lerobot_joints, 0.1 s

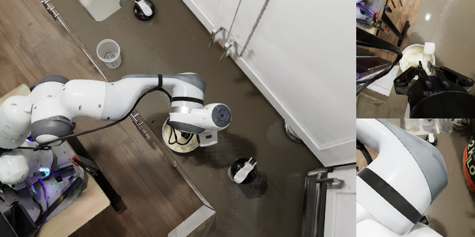R joints -5 37 -34 -80 26 94 27, 570 -294 135, -16 25 -96, 92 38 -6, 26. Camera 382 -466 1548, 12 14 -98, 80 -61 1
{"j1.pos": -5.5, "j2.pos": 37.2, "j3.pos": -34.2, "j4.pos": -79.9, "j5.pos": 26.0, "j6.pos": 94.3, "j7.pos": 26.7, "grip.pos": 29}

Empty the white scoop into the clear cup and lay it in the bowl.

{"j1.pos": -10.1, "j2.pos": 42.4, "j3.pos": -31.5, "j4.pos": -74.4, "j5.pos": 30.1, "j6.pos": 90.1, "j7.pos": 26.4, "grip.pos": 28}
